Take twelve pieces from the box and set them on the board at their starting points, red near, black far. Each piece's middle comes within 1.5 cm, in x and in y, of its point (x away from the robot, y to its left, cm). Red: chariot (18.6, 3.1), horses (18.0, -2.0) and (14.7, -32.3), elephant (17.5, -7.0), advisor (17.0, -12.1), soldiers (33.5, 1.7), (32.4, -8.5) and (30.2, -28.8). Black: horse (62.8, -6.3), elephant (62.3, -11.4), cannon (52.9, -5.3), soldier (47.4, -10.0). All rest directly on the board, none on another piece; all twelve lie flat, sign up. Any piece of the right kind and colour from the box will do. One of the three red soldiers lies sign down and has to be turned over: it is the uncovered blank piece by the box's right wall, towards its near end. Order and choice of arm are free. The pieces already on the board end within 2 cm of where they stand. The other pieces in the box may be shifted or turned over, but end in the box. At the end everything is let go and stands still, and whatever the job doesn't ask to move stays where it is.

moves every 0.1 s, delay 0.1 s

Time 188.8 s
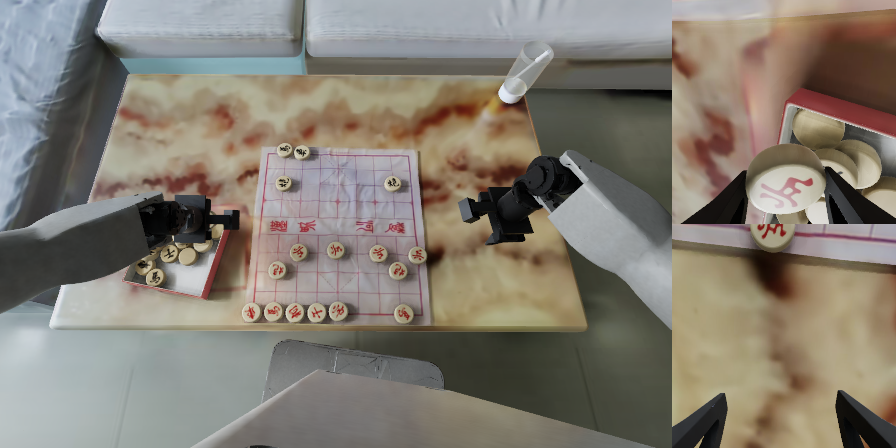C568 R583675316486599494490504599068e645610225 L424689324500594535500535406046e361581237 E508568

L528493492492505502500
L530495498494505502500
L529502490490505504500
L527503489490504503500
L533504491490505502500
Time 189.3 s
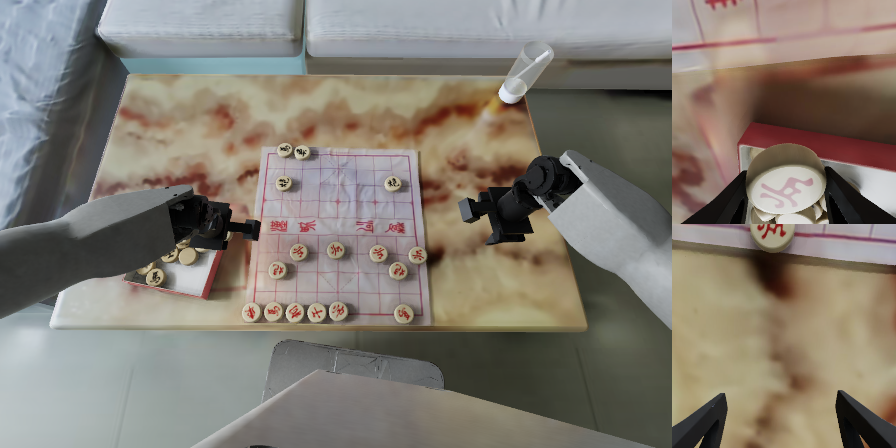C568 R583675316486599494490504599068e645610225 L436689316496599515489515402046e365588242 E508568

L532507490489506504500
L527506493491505503500
L528511496491505502500
L521515494490505503500
L514514499493504503500
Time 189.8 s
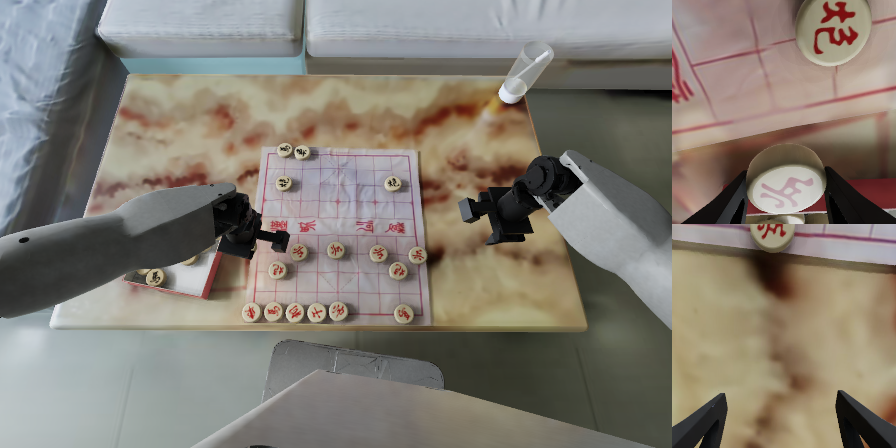C568 R583675316486599494490504599068e645610225 L448694309490599496480494402046e373598250 E508568

L511513501496503501500
L505514502497502501500
L499514502497501501500
L499512501
L500509501
